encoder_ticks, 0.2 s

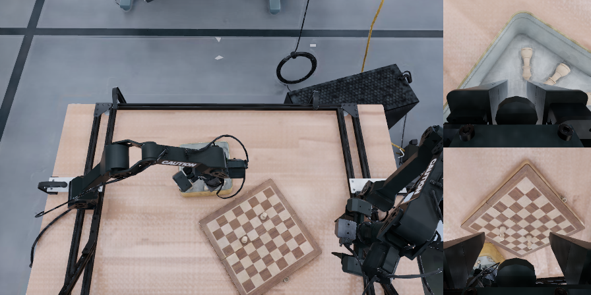R joints 54 70 66 -77 20 66, -138 -289 202, 9 37 -93, -98 22 0, 79. L joints 8 129 96 -73 -24 56, 117 112 42, 37 32 -87, 64 -77 -1, 23. Camera -246 17 1069, 39 0 -92, 0 -100 0
2664,2848,2799,1172,2277,2800,79,2140,3519,3139,1219,1780,2686,23

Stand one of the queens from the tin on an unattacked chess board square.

2664,2848,2799,1172,2277,2800,79,2167,3526,3148,1229,1770,2712,23
